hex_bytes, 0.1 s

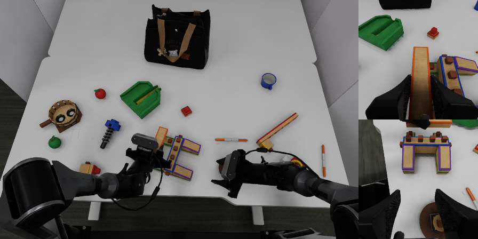R 126 774 199, -67 71 22, 30 -1 95, 59. L -75 782 285, 25 65 72, 95 -2 -31, 31. Camera 848, 0 90 45, 100 0 0

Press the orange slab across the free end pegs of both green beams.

8008008008008008006977E5802817800800800FFF
